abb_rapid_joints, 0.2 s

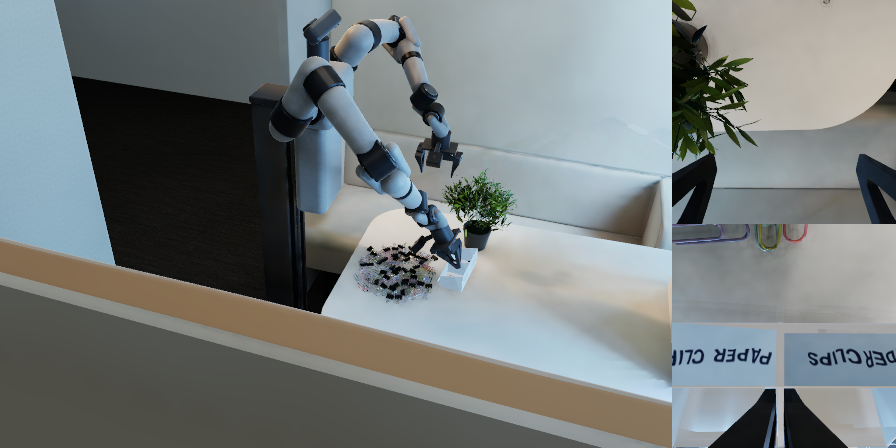R joints -58 18 -106 -83 -61 18 -47, 464 -29 54, 50 -5 -87, 11 99 1, 3. L joints -53 74 -75 -141 -8 59 -58, 341 192 224, -2 2 -100, -100 -3 2, 89. Torso joints 680. Base. Camera 645 -1594 1248, -28 78 -56, 94 33 0
T_ROB_R: MoveAbsJ [-57.6,17.9,-106.0,-83.1,-61.0,17.7,-47.2], vmax, fine, tool0;
T_ROB_R: g_MoveTo 3.5;
T_ROB_L: MoveAbsJ [-53.1,73.7,-74.9,-141.2,-7.6,59.1,-58.2], vmax, fine, tool0;
T_ROB_L: g_MoveTo 89.2;
Set_torso [680.0];
Set_base [0.0,0.0,0.0];

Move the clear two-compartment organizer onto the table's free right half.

T_ROB_R: MoveAbsJ [-57.7,18.7,-106.0,-83.1,-60.6,17.7,-47.6], vmax, fine, tool0;
T_ROB_R: g_MoveTo 0.0;
